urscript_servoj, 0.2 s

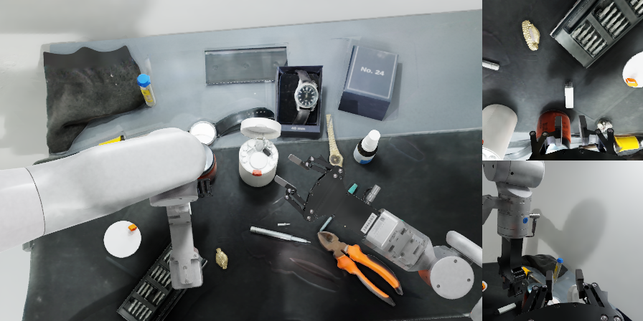R joints -10 60 -32 -117 24 -29 2, 365 -75 203, 60 79 15, 73 -61 31, 29. L joints -101 29 118 -104 8 -11 -64, 380 89 73, 12 1 -99, -6 100 0, 22. Camera 113 21 1066, 31 -3 -95, -10 -100 0
servoj([-0.1662, 1.0494, -0.5653, -2.0424, 0.4137, -0.5121, 0.0420]) # right
rq_move(150) # right
servoj([-1.7556, 0.5040, 2.0509, -1.8178, 0.1447, -0.1952, -1.1106]) # left
rq_move(175) # left

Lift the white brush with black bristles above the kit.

rq_move(153) # right
servoj([-1.7067, 0.4845, 2.0806, -1.7779, 0.1919, -0.1926, -1.0639]) # left
rq_move(172) # left
